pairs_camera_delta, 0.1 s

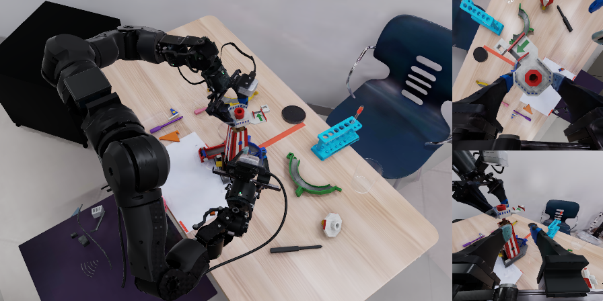R 72 2 1016, 29 -79 55, 96 25 -13, 34. L 35 -94 1091, 46 68 57, -45 73 -52, 65. Camera 1094, 1 -57 -82

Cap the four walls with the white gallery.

R: position x=+0 y=+0 z=+0 rotation rx=-0.1 ry=+0.0 rz=+0.0 grip=+1 | L: position x=-2 y=+5 z=+7 rotation rx=+0.0 ry=-0.3 rz=+0.3 grip=-41
